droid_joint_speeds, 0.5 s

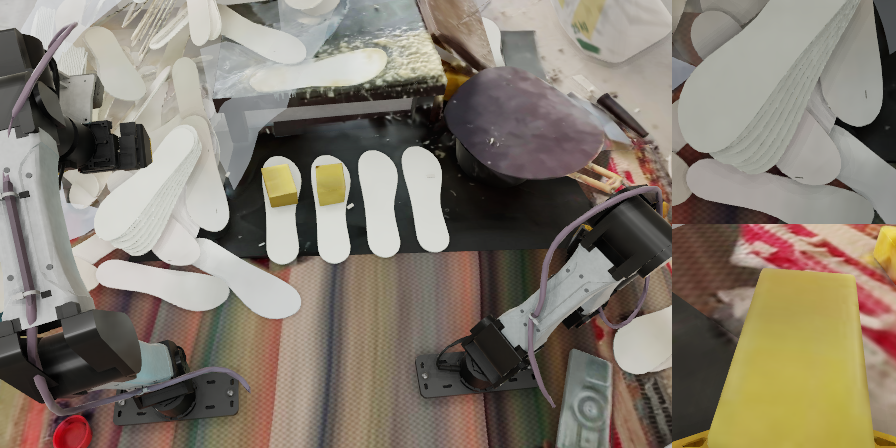R joints -63 117 19 75 -26 -10, 231 -546 23, 76 -54 -36, -59 -81 -1, 38. L joints 14 77 97 -83 7 10, 277 296 312, 46 -1 -89, 3 -100 2, 94. Camera -202 -1 893, 50 -4 -86, -9 -100 -1

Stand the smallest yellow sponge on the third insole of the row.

[-0.19, -0.90, -0.42, -0.57, -0.19, -0.12, 0.63, 0.00, 0.00, 0.00, 0.00, 0.00, 0.00, 0.00]
